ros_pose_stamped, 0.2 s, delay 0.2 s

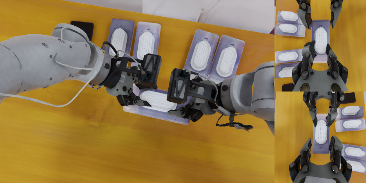R 468 3 158, -1 73 -68, 100 0 -1, 61. L 470 67 144, -2 -75 -67, -100 3 0, 33. Camera 228 45 882, 32 6 -95, 20 -98 0
right_pose: {position: {x: 0.4676, y: 0.0026, z: 0.1585}, orientation: {x: -0.649, y: -0.649, z: -0.278, w: 0.284}}
right_gripper: {position: 0.0612}
left_pose: {position: {x: 0.4705, y: 0.0666, z: 0.1441}, orientation: {x: 0.636, y: -0.655, z: 0.285, w: 0.293}}
left_gripper: {position: 0.0330}

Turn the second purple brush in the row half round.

right_pose: {position: {x: 0.4690, y: -0.0575, z: 0.1800}, orientation: {x: -0.683, y: -0.603, z: -0.311, w: 0.269}}
right_gripper: {position: 0.0617}
left_pose: {position: {x: 0.4860, y: 0.0622, z: 0.1472}, orientation: {x: 0.682, y: -0.606, z: 0.306, w: 0.273}}
left_gripper: {position: 0.0000}
